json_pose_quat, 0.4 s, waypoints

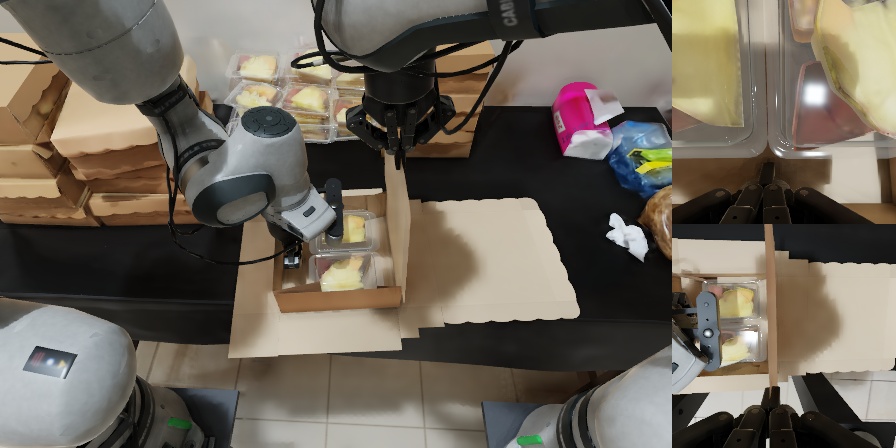R 299 -57 325, 0 -10 -99, 8 -99 10, 3. L 328 115 18, 2 0 -100, -100 -8 -2, 0. Camera -101 -5 724, 59 5 -81, 5 -100 -3
{"right": {"position": [0.299, -0.057, 0.325], "rotation": [0.050, 0.998, 0.038, -0.002], "gripper": 0.003}, "left": {"position": [0.328, 0.115, 0.018], "rotation": [0.006, -0.734, 0.679, -0.007], "gripper": 0.000}}

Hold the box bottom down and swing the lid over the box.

{"right": {"position": [0.299, -0.054, 0.325], "rotation": [0.048, 0.998, 0.036, -0.003], "gripper": 0.000}, "left": {"position": [0.325, 0.116, 0.012], "rotation": [-0.002, -0.735, 0.678, -0.001]}}
